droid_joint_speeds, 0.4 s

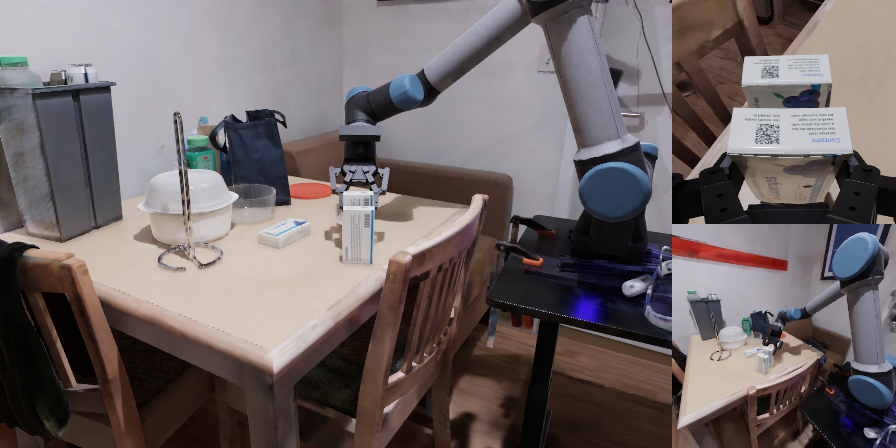R joints -184 -67 106 -104 -52 232, 500 252 105, -29 64 -71, 91 42 0, 57. Camera 45 1229 446, 44 -83 -34, -89 -46 0

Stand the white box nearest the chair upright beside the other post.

[0.00, 0.03, 0.02, -0.07, 0.00, -0.01, 0.33]
